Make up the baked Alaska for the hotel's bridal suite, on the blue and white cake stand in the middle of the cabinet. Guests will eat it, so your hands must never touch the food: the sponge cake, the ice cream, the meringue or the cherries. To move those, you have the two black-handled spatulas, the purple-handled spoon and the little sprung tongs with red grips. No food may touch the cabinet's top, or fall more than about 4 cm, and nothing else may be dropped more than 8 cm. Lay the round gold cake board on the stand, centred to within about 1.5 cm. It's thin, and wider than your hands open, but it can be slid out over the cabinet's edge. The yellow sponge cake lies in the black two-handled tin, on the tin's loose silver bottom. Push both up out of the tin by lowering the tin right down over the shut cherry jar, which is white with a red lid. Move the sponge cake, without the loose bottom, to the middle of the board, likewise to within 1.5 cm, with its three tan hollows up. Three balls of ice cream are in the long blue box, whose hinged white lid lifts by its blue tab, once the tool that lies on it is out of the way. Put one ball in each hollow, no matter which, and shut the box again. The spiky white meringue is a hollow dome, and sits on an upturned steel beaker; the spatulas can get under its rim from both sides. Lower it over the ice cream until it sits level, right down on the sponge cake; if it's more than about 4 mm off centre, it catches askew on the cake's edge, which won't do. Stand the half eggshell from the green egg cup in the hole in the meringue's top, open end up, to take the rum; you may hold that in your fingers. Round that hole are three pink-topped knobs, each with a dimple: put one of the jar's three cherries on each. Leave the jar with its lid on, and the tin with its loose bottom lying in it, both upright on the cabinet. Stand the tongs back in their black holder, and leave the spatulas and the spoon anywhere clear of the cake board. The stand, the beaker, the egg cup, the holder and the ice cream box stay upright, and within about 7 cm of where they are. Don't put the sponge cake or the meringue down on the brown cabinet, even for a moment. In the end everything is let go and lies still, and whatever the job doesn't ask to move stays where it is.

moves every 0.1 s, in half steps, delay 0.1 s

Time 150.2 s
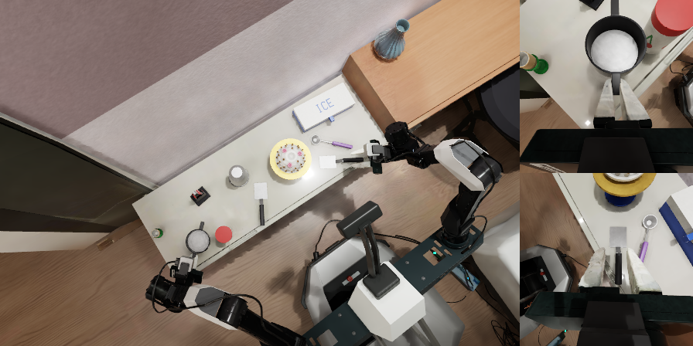C581 R580828314423564496495501600035 L442842231516571568598500478012

L496526505
L497522503
L497518503
L499514502
L500512503
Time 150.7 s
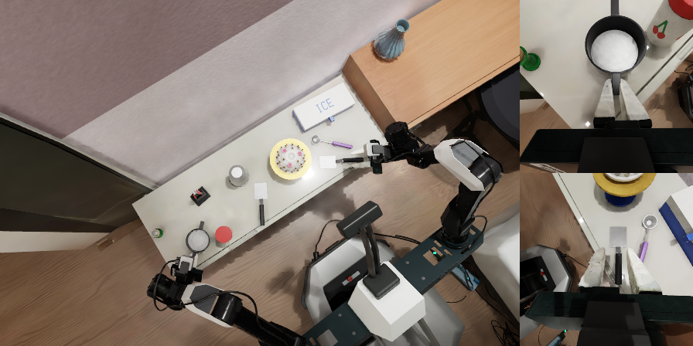C581 R580828314423564496495501600035 L441848231515571569598500478012

L500512503
L500512503
L499512502
L499506502
hold
